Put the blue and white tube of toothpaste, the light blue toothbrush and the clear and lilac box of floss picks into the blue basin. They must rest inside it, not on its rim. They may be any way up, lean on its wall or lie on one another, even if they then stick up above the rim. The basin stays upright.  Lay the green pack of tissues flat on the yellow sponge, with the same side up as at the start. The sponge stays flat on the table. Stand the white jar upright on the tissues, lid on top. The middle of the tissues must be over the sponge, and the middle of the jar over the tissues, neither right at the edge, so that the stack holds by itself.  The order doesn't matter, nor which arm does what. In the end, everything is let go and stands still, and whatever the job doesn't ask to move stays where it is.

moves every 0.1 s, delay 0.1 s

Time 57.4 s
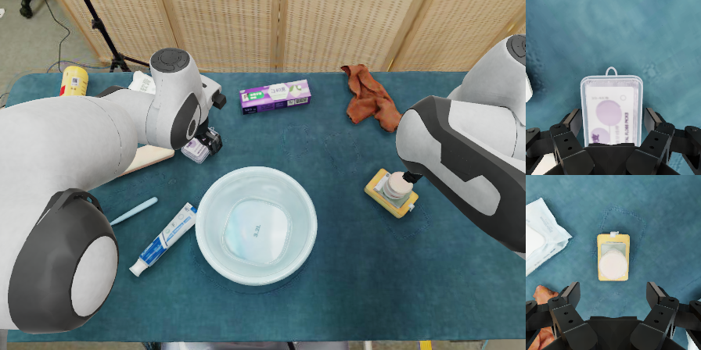C568 R580668320500600500431500428075e561551215 L459712355500600499584500445068e439580262

L501501500500500500460
L501501500500500500460
L501501500500500500460
L500501500500500500460
hold
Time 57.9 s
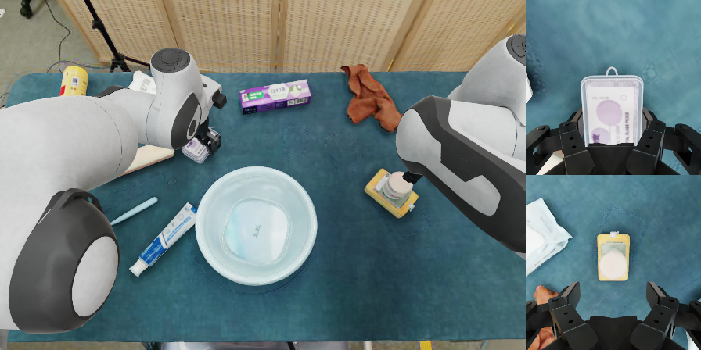C568 R580668320500600500431500428075e561551215 L459712355500600499584500445059e439579261

hold
L500487500
L500474500
L504453493
L507443487
L514451478
L516462473
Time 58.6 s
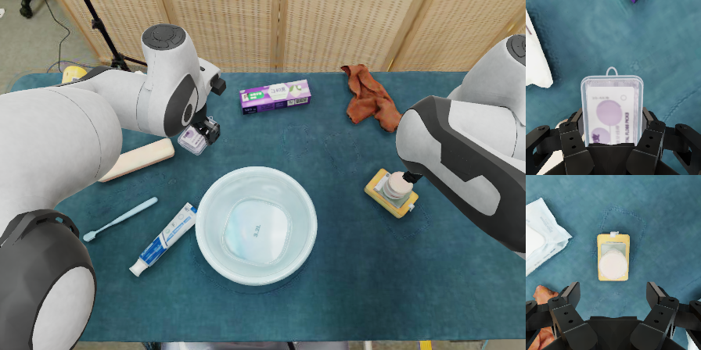C568 R580668320500600500431500428075e561551215 L461693352500600500584500445059e438570254

L511485481
L503496494
L498502502
hold
L502498500
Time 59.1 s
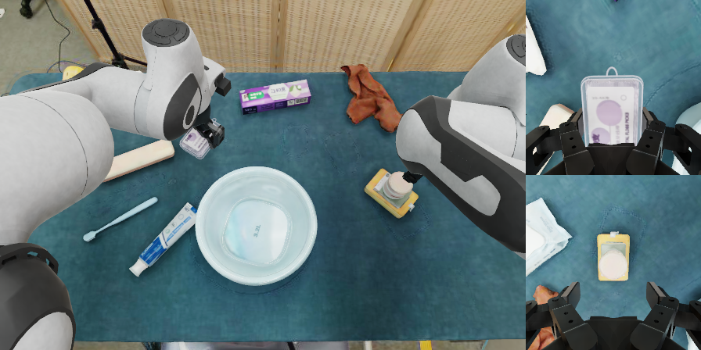C568 R580668320500600500431500428075e561551215 L464687347500600499584500445059e439564248

L501498500
L501498500
L501498499
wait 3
L507493488
L514486477
